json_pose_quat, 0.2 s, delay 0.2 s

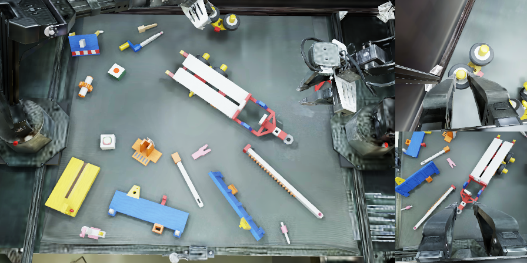R 0 -221 271, 0 61 -80, 100 0 0, 24. L 353 -25 111, 37 -59 -71, -90 -43 -12, 17. Camera -362 5 993, 35 0 -93, 1 -100 0
{"right": {"position": [0.000, -0.221, 0.271], "rotation": [0.227, -0.669, -0.671, -0.225], "gripper": 0.024}, "left": {"position": [0.353, -0.025, 0.111], "rotation": [0.154, 0.771, -0.513, 0.345], "gripper": 0.017}}

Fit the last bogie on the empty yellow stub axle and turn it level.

{"right": {"rotation": [0.228, -0.669, -0.671, -0.225]}, "left": {"position": [0.296, -0.005, 0.155], "rotation": [0.089, 0.667, -0.635, 0.378], "gripper": 0.000}}
